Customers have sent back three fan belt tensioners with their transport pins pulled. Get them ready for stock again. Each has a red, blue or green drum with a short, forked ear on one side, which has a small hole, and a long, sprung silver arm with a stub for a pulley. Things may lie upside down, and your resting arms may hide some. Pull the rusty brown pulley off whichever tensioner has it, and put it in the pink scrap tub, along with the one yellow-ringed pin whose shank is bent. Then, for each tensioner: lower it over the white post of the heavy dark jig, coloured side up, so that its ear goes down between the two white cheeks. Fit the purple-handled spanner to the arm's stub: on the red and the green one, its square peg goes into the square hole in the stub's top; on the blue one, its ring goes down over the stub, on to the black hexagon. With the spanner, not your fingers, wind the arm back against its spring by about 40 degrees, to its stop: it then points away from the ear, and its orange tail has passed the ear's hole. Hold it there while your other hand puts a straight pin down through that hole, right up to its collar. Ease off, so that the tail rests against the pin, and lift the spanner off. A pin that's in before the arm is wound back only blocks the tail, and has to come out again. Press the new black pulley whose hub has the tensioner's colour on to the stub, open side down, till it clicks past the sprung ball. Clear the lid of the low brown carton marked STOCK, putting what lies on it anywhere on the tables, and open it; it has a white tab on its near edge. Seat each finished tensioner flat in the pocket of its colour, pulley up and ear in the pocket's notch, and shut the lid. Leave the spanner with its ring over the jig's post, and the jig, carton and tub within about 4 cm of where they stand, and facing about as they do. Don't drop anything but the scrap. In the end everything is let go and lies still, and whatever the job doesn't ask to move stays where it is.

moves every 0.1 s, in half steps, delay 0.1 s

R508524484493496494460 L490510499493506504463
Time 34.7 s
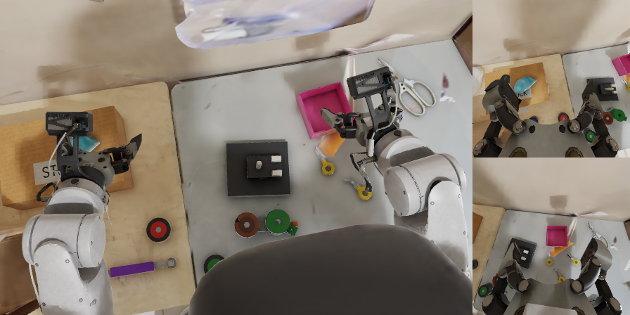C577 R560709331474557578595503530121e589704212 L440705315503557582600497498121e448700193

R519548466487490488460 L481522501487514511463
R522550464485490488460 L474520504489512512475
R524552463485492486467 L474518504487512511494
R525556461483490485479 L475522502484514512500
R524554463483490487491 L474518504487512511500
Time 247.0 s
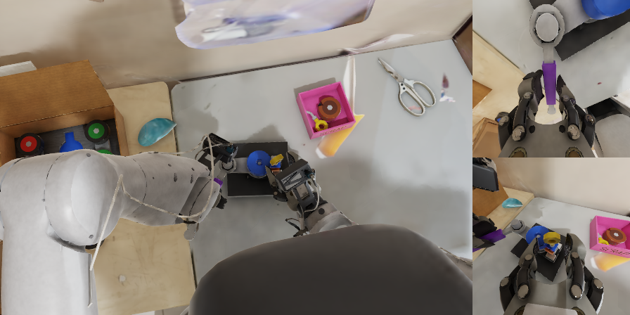C577 R526749311450530581585501552050e620688236 L487757293513598513587495452023e453621271

R526490457 L499472504e483478495
R524498486493500496500 L498468506e481478495
R526496505487500493500 L499460502
R530492512486500490500 L501470504496456493490
R529490514488500491500 L500488506491412487490
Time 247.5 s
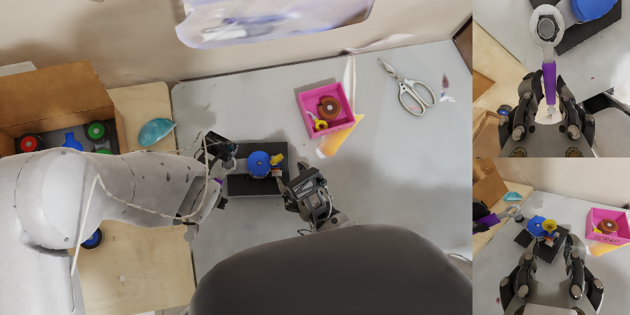C577 R532747305451538578585502553050e627683234 L487749293513598514591494459023e448617269

R531492514488502491500 L502500501488398484490
R531492514486502490500 L505502495486398482490e402572481
R529490514486500490500 L505500497486398482490e400584470
R529490516486500490500 L508500494487394480490
R525490515489502493500e513484499 L524500471491430496490
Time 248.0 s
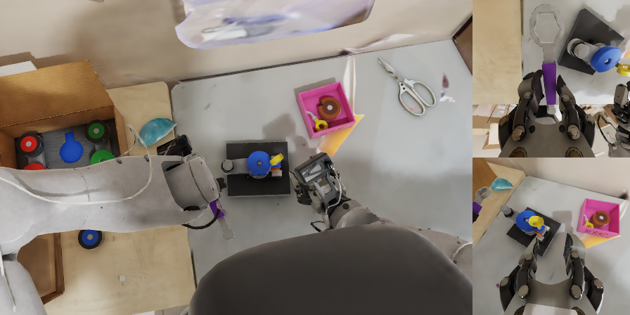C577 R540747307455553572585502552050e632676237 L487748293512598516585482549023e429629266

R519490513493502496500e509488498 L537502446491464510490
R512496503495500497500 L539500454496486509490
R514496504493500494500 L536504456497488510490
R515496506491500494500 L536508449496480514490e541538511
R512494509 L534508455496488509490e530534506
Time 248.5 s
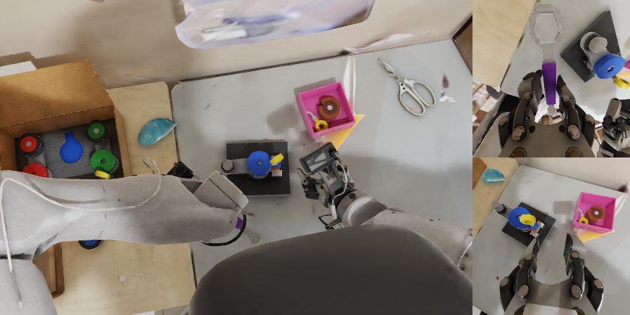C577 R544746308458561567586502551050e634673238 L493749283499599514566490575023e432638266

R512494509497500497500 L531522461497494503490
R515496506493500496500 L529538460499492504490
R512494509 L525534461498494506490
R510494509499500498500 L519542466
R509498504497500497500 L520552470
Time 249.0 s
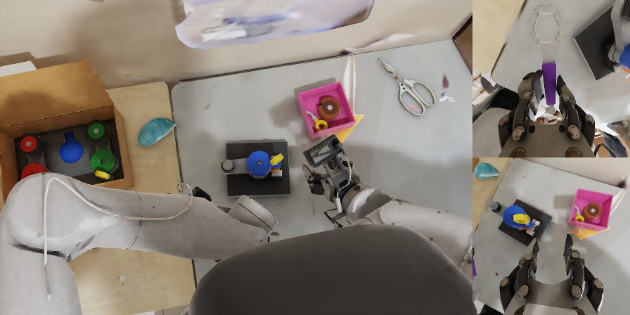C577 R547745309460566564586502551050e635670239 L501755273494599512560494580023e440647267

R507496506497502497500 L517554465
R505494505 L512534476
R505494505498500499500 L508530486
R509496504496500499500 L504532493
R509496506 L503530490e505528489
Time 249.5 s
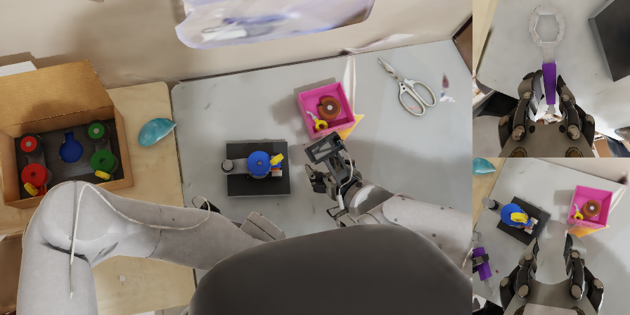C577 R548745309462569562586502551050e636669239 L505765267493599512560495580023e446655266

R507496506499500498500 L502524494e501524490
R507498504497500497500 L502520499
R507496506 L499516502
R507496506499500498500 L500514500
R509496506497500497500 L501508498500500500533
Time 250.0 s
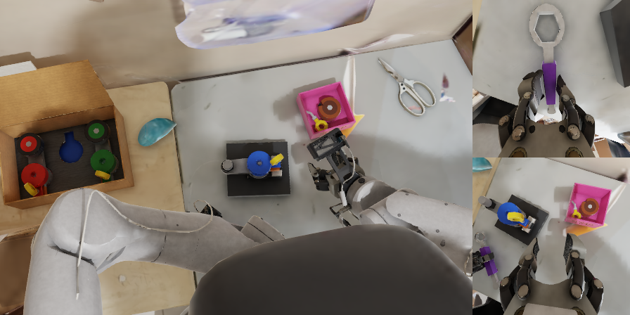C577 R550745310463571560586502551050e636668240 L505770266493599512560495580023e447659264

R511494507495500497500 L500504500500500500533
R513494507495502497500 L500502500500500500528
R510494509497502497500 L500500500500500500509
R507496506
R503496505
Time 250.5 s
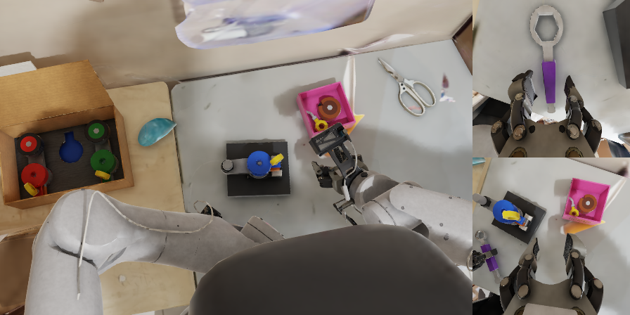C577 R552745310465575556586502550050e636667241 L505771266493599511560495580055e447660264

R503498503
hold
hold
hold
hold
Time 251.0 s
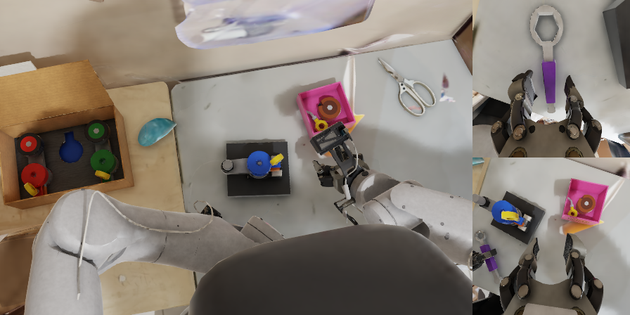C577 R552744311465575557587502550050e636667241 L505771266493599511560495580055e446659264

L499472502
L499444502
L477458508498516501524
L452484508495532505524
L436496508496536507515
L438496507496536507500e465472501
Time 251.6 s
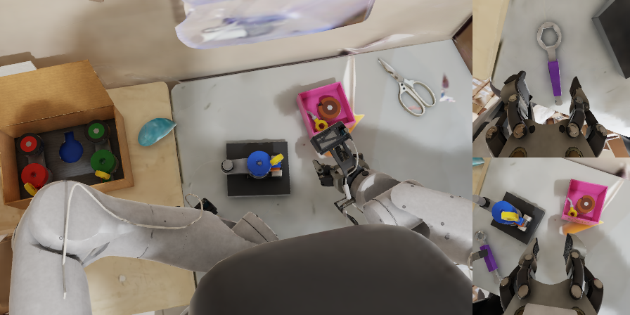C577 R552744311465575557587502550050e637667241 L499764266493599509572499570078e442652266

L436496506494536507500e469470500
L438498507492536506500
L436496508494536507500
L436496508494536507500
L436496506494536507500e503446511
